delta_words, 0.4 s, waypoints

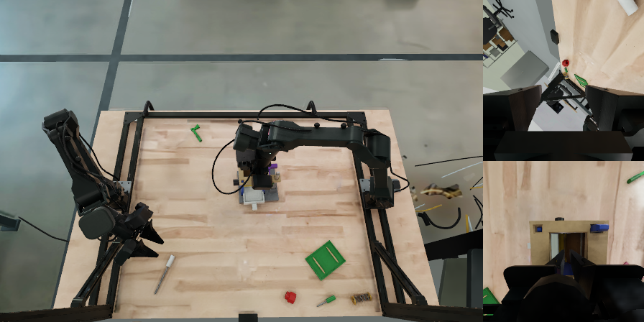R 49 897 380, -25 97 -3, -7 1 100, 8. L -237 863 119, 79 44 -42, 2 67 74, 51. Camera 1027, 1 91 42, 100 -1 0

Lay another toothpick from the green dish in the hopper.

R right 1 up 32 near 1 tipaway 0 L right 0 open 1
